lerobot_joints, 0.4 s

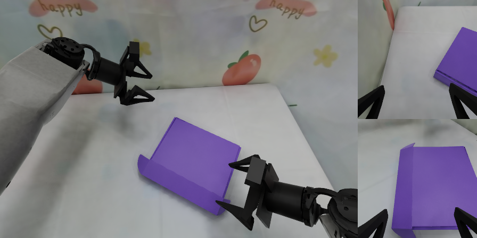R joints 29 -7 14 129 34 -36 57, 331 -8 128, 41 65 -64, 85 -53 0, 89. L joints 26 38 -31 -78 12 8 73, 614 169 149, 4 -83 -56, -100 -5 0, 89. Camera 261 129 540, 52 -8 -85, -8 -100 5
{"right_j1.pos": 28.8, "right_j2.pos": -6.9, "right_j3.pos": 13.8, "right_j4.pos": 129.2, "right_j5.pos": 34.1, "right_j6.pos": -35.9, "right_j7.pos": 56.7, "right_grip.pos": 98, "left_j1.pos": 26.5, "left_j2.pos": 38.2, "left_j3.pos": -30.6, "left_j4.pos": -78.4, "left_j5.pos": 12.0, "left_j6.pos": 8.2, "left_j7.pos": 73.1, "left_grip.pos": 99}

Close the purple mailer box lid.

{"done": true}
